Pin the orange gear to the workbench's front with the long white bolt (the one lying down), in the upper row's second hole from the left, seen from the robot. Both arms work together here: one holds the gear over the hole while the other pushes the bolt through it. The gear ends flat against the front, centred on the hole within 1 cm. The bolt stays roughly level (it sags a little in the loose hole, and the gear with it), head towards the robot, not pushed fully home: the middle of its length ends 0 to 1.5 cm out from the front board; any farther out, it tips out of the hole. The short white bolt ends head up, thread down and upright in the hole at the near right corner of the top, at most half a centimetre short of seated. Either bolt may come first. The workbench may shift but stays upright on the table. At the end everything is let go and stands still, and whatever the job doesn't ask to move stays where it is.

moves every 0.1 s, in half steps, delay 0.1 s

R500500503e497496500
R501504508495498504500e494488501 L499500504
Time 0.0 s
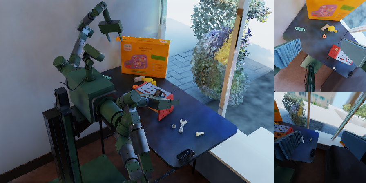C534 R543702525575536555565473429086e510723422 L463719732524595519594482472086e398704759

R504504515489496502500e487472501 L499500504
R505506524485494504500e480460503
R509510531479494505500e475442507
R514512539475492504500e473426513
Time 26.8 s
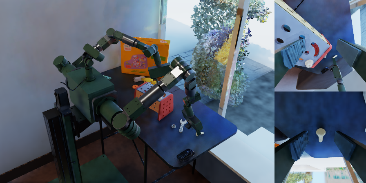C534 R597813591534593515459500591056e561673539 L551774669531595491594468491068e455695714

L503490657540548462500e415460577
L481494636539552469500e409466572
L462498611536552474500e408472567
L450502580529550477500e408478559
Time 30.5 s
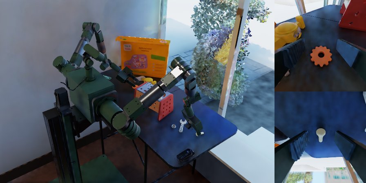C534 R597813591534593515459500591056e561673539 L501814733579549463458499409068e424698748

hold
hold
R504502501500502500486 L499508502
R506504502500502500486 L497516500500502500500
R506506502500500500494 L496520499
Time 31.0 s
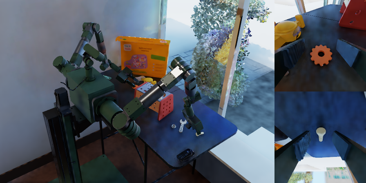C534 R598813591535592515460500592044e561674539 L501816734579550463458499409068e424700748

R506506502 L494518498
R506504502 L494516498
R504502501 L497512500
R500506500 L499508502
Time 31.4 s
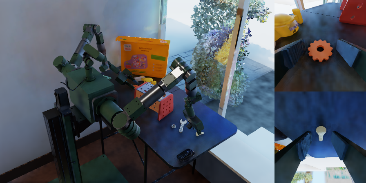C534 R599814592535592515459500591042e562675540 L500820734578550462457499410067e425702749

R500512500 L500502500
R500512500
R500510500
R500508500
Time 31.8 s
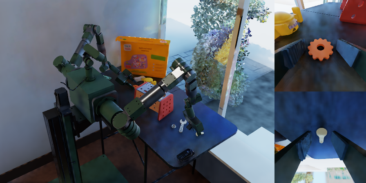C534 R599816591535593515460500592042e562675541 L500820734578550462457499410067e425703749

R500508500
R499508502
R499506502
R500506500
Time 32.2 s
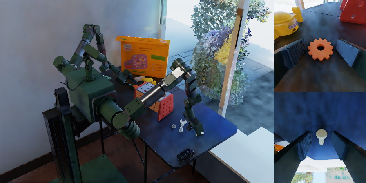C534 R599817592534593515460500592042e563676542 L500820734578550463457499410067e425703749

R500506500
R500506500
R500504500
R500504500
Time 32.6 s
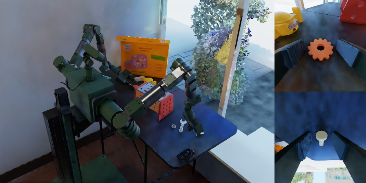C534 R599818592535593515460500592042e563677543 L500820734578550462457499410067e425703749

R500504500
R500506500
R499506502
R499504502
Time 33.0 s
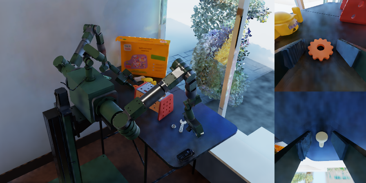C534 R599819592535593515460500592042e563677544 L500820734578550463457499410067e425703749

R500504500
R500506500
hold
hold
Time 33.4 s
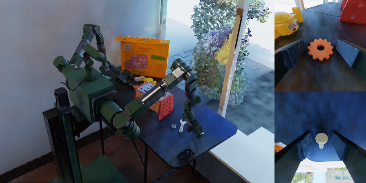C534 R599820592535593515460500592042e563678545 L500820734578550463457499410067e425703749

hold
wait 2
R500500500500502500460 L500500500502502501460
R500500500500502500460 L500500500502502501460
R500500500500500500474 L500500500500500500460
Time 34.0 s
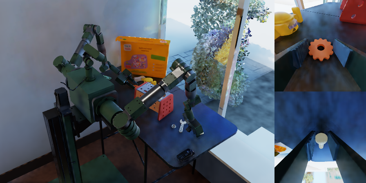C534 R599820592535593515461500592024e563678545 L500820734578550462457499410050e425703749

R500500500500500500476 L500500500500500500460
R500500500500500500476 L498500499500500500460
R500500500500500500476 L500500500500500500460
R500488500 L500488500
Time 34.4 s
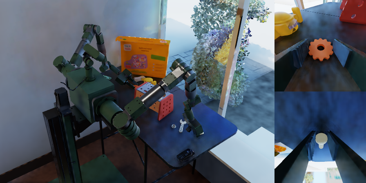C534 R599820592535593515461500592024e563678545 L500820734578550462457499410050e425702749

R498476499 L500476500
R499470502 L503470500
R499472502 L501472498
R500478500 L500478500
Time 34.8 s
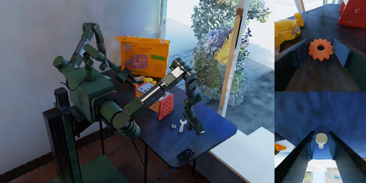C534 R599815592535593514460501592024e562676542 L500815733578550462457499410050e424699748

R500490500 L500490500
hold
hold
hold
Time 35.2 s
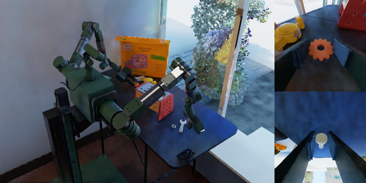C534 R599814592535592515460501592024e562674541 L500813733578550462457499410050e423697748

L501500496e500500500
L502498484497504500490e501498498
L502494467495508504490e502496497
L503492451494512505490e502494497
L501490437492518504490e504494495
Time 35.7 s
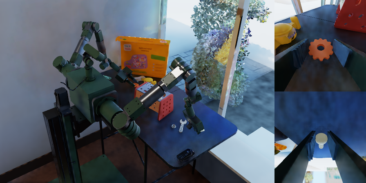C534 R599814592535592515460501592024e562674541 L500813727575550457452495412050e424696747

L498488424491522506490e506494495
L494486412491524509490e506492492
L489486406491528509490e506490492
L482486398492532511490e507490490
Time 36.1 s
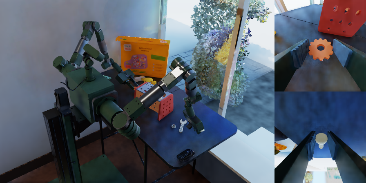C534 R599814592535592515460501592024e562674541 L499810709562550440438486423050e425694745

L474486400495532514490e508488489
L466486399498534513490e507486487
L461486400501536513490e508486486
L452488406503538512490e508486486
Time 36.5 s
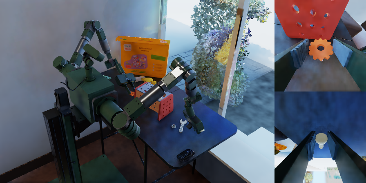C534 R599814592535592515460501592024e562674541 L493807689543554427424478439050e426692743

L446490414508540513490e508486486
L445494423512538511490e509486484
L442498433516538509490e509484484
L441500445519538508490e507486483
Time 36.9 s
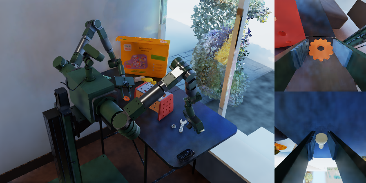C534 R599814592535592515460501592024e562674541 L479806670512563423411472464050e428689740

L447502457521536505490e507484483
L453506469523532502490e507486483
L460508476527532497490e507484483
L469508485527530493490e506486485
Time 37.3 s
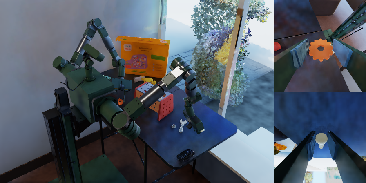C534 R599814592535592515460501592024e562674541 L469807663492576435405475482050e430686736

L480506490527528490490e506486485
L489506495527526487490e507486483
L498504496525524486490e506488485
L506502499523522482490e506488485
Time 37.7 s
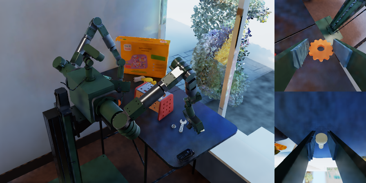C534 R599814592535592515460501592024e562674541 L466808661489588454401485497050e431683733

L514498498520520480490e503488485
L521496495518518478490e505488486
L525492493516516477490e505490486
L526490492514516478490e504490488
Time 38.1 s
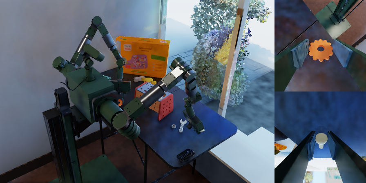C534 R599814592535592515460501592024e562674541 L470808661497594466400499507050e432681730

L528488488511514478490e504492488
L528488485510512480490e503492490
L525486486506512482490e504494491
L523486485504510484490e500494493
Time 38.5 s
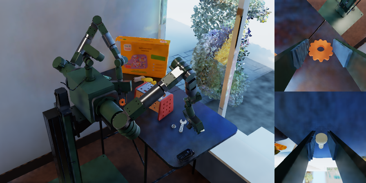C534 R599814592535592515460501592024e562674541 L476805658510596474403516519050e432679728

L519488487503508485490e502496494
L514490488503508490490e502496494
L510492490501504491490e501498496
L506496495e501498498
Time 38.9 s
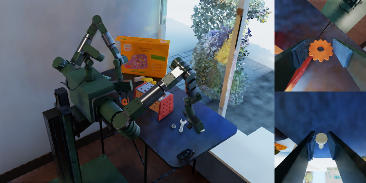C534 R599814592535592515460501592024e562674541 L479803656517595475405523523050e433678727

Le501500498
hold
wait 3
L498502499502502501490e502504501
L491508496503508502490e508512506
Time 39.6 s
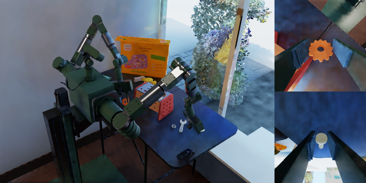C534 R599814592535592515460501592024e562674541 L480802655518595475406524525050e433679727

L485514494504514501490e515524511
L483520493508520499490e521536515
L484524491511524498490e526550519
L491524491514526495490e529562521
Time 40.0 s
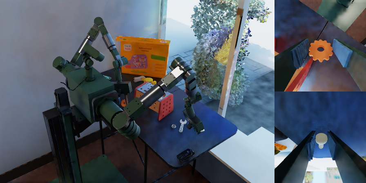C534 R599814592535592515460501592024e562674541 L477805654516596478410523536050e436684729

L503522492514524491490e531570522
L519518494513524485490e530578524
L535510493512520479490e525582523
L549502491510514473490e525586520
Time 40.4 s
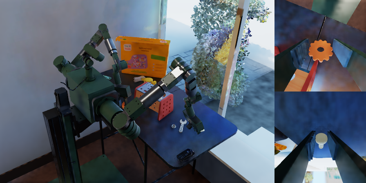C534 R599814592535592515460501592024e562674541 L480809653523596486422527556050e443701734

L564492490508508469490e522590518
L572482493506502467490e519588514
L576470493503496465490e515590513
L576462498500490466490e510584510
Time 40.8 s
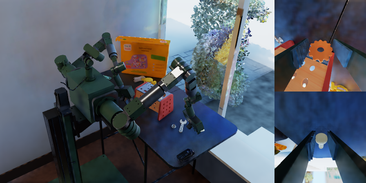C534 R599814592535592515460501592024e562674541 L494806651543589489431541560050e446716737

L570460501498488469490e507576507
L561460504495486472490e504568505
L549464508495486476490e500556503
L533472509496490485490e499540502
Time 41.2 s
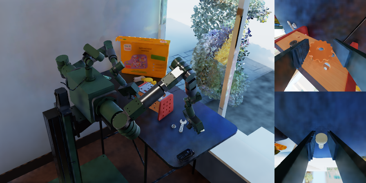C534 R599814592535592515460501592024e562674541 L509796652565576493438558552050e448732738

L520484507497494490490e499522502
L508494503e500508500
hold
hold
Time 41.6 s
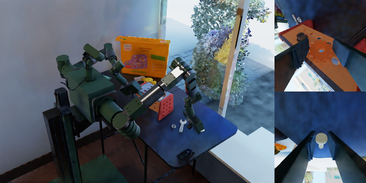C534 R599814592535592515460501592024e562674541 L512794653568573493439562550050e448736739

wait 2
R492500504502498501490e498498499
R471498516506494505490e493492503
R445496529513488509490e483484507
R420494539519484511490e473476513
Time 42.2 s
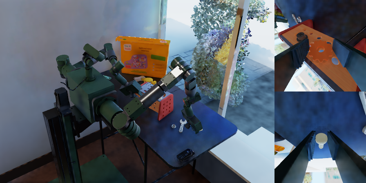C534 R592814595530593521456494590024e560672541 L512794653568573494439562550050e448736739

R400486544524484515490e467472515
R386480541523484519490e463468518
R382474538525484520490e460468518
R380468529525486520490e457468518
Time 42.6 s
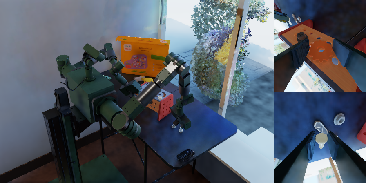C534 R568810604514590541448471580024e552666544 L512794653568573494439562550050e448736739

R384464520523488519490e453468520
R399464514520490517490e461474514
R419466510518494516490e467480511
R438472504515494511490e473484510
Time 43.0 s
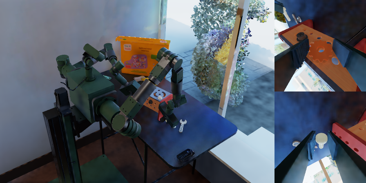C534 R546802608498583555447452570024e545661547 L512794653568573494439562550050e448736739

R466484503508498506490e485492507
R487494501e493496503
hold
hold
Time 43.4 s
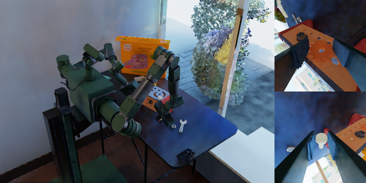C534 R541800607495581558448449568024e543660548 L512794653568573494439562550050e448736739

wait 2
R487504508502498504490e512508501
R448512531511492515490e535530513
R400518556521486525490e559560530
R367514575531484535490e580590540
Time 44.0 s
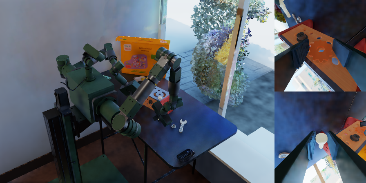C534 R534802612487577562449441563024e547665550 L512794653568573494439562550050e448736739

R355500585538488542490e589618544
R365482588542496540490e587636540
R392470582544508539490e579650535
R426466572540518536490e566656528
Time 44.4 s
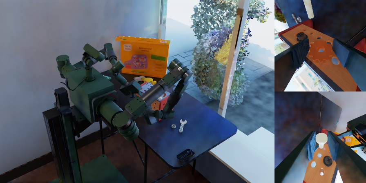C534 R502798633464543583469411533024e565693559 L512794653568573494439562550050e448736739

R458470561534524532490e552652517
R487480545524526522490e536630509
R502490528516524516490e522600504
R503498512507516510490e510564503
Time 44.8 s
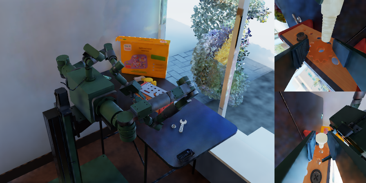C534 R498792644474519595491402517024e574718562 L512794653568573494439562550050e448736739

R502500504502506504490e504524501
hold
hold
hold
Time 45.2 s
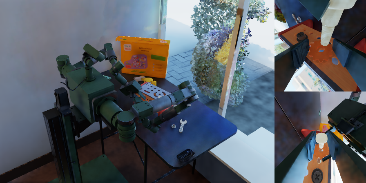C534 R498792644477518596493402517024e575724562 L512794653568573494439562550050e448736739

hold
R502500501
R505498504 L499500502499498502490
R505498504 L497500500
R506500502499498502490 L498500499497500500490
R506500502 L499500502
R506498502 L499500502496498502490
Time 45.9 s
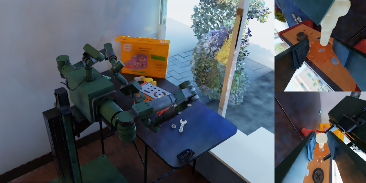C534 R499792645476519595495402518024e576723561 L512794653568573493438562549050e447736739

R503498502 L497500500
R503498502
R503498502499498502490
R503498502 L500500500496498502490
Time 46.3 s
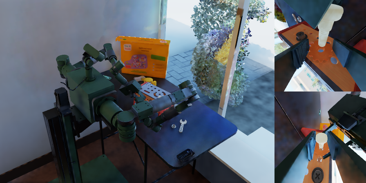C534 R500792645476519595495402518024e576722560 L511794653568573493438562548050e447736739

R506498502 L497500500
R506498502
R503500502
R503500502 L500500500497500500490
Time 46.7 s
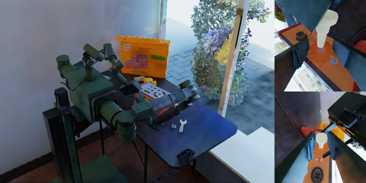C534 R501792645475519595495402518024e576720559 L511794653567574492437562547050e446737740

R503498502499500502490
hold
hold
hold
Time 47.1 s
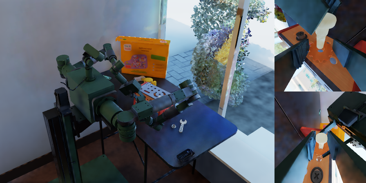C534 R501792646475519595496402519024e576720559 L511794653567574492437563546050e446737740

hold
R502500501
R503500502499498502490 L502500501499500502490
R503500502
R505500504499498502490 L502500501497500500490
R502500504499496502490 L502500501
R502498504
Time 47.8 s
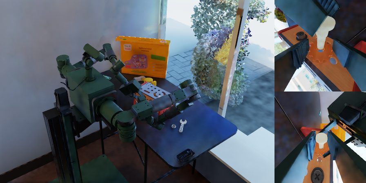C534 R502792646473520594497402520024e576719558 L511794653567574491437563545050e445737741

R503498502
hold
hold
hold
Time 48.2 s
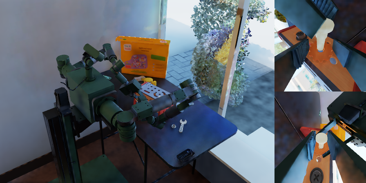C534 R502792647473520594497402520024e577718557 L511794653567574490437563545050e445737741

hold
R500500500499500502504
R502500501
R504500505499498502500
R505502506
R506500505499498502500
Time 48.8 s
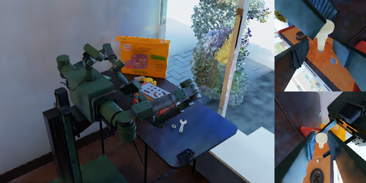C534 R503792648472520594498402520025e577717556 L511794653567574490437563545050e445737741

R506500505
R506500505499498502500
R505500504
R505498504
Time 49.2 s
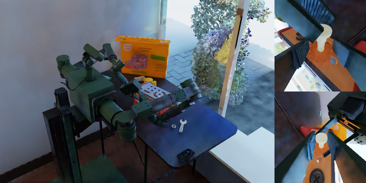C534 R504792648470521593498402521025e577717555 L511794653567574490437563545050e445737741

R502500504
R501504506
R498506506
R499502504
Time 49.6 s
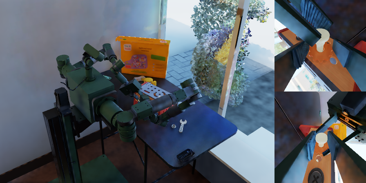C534 R505792649471520593498402521025e577716555 L511794653567574490437563545050e445737741

hold
hold
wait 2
R500502503 L497496500500500500518
R502504504 L494492501500500500518
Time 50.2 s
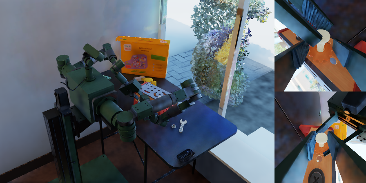C534 R505792650471520593498402521025e577717555 L511794653567574490437563545053e445737741

R502504504501498498500 L496490502500500500512
R499502504502498497500 L495492504
R499502504 L496494502
R500504503506500495500 L494496501
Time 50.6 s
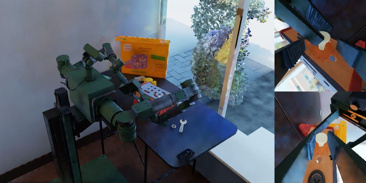C534 R505793651470520593497402520025e577718556 L510792653566574490436563545067e444736742

R502506501510500493500 L494496501
R502506501507500493500 L497494500
R502506501507500493500 L497496500
R502504501507500493500 L497496500
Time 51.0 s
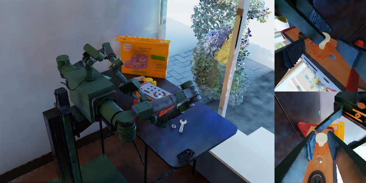C534 R506793652471515595491401513025e577721557 L509791653566574490437563545067e444736742

R502504501506500495500 L497496500
hold
R500504500504500495500 L497498500
R502504501506500495500 L497498500
